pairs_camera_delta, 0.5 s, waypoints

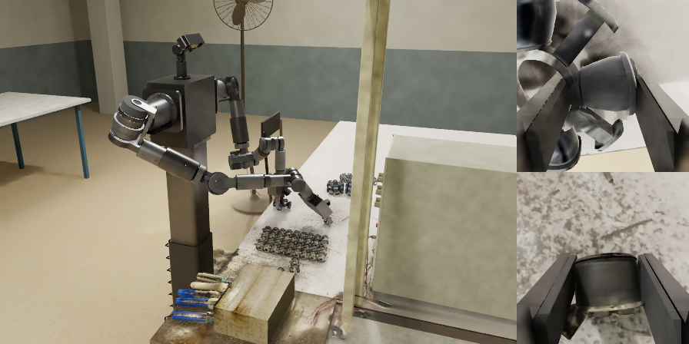R 302 205 1982, 56 65 51, 41 32 -85, 29. L 98 151 2122, 0 94 34, -51 30 -81, 31. Camera 874, 0 -94 -34

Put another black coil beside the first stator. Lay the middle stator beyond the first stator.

R: position x=+1 y=+1 z=+1 rotation rx=+0.1 ry=-0.3 rz=-0.2 grip=+14 | L: position x=+0 y=+4 z=+2 rotation rx=+0.0 ry=+0.1 rz=+0.3 grip=+16
